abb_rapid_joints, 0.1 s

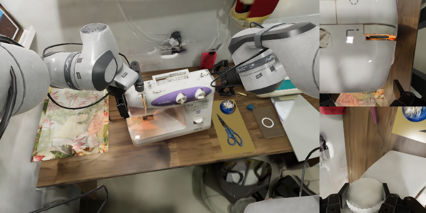R joints -7 -7 5 -144 70 152 13, 543 -278 228, 48 41 -77, -82 -11 -57, 60. L joints -15 1 -8 -130 -7 130 64, 469 88 210, -5 -9 -99, -99 -12 6, 88. Camera -7 2 867, 58 -6 -81, -12 -99 -1
T_ROB_R: MoveAbsJ [-7.3,-6.6,5.4,-144.5,69.8,151.9,13.4], vmax, fine, tool0;
T_ROB_R: g_MoveTo 60.1;
T_ROB_L: MoveAbsJ [-14.5,0.6,-8.1,-130.5,-7.1,130.4,64.2], vmax, fine, tool0;
T_ROB_L: g_MoveTo 88.3;

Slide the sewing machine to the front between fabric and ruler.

T_ROB_R: MoveAbsJ [-7.2,-5.9,5.5,-143.8,69.8,152.5,13.5], vmax, fine, tool0;
T_ROB_R: g_MoveTo 22.7;
T_ROB_L: MoveAbsJ [-13.7,0.2,-7.2,-131.5,-7.0,133.9,64.8], vmax, fine, tool0;
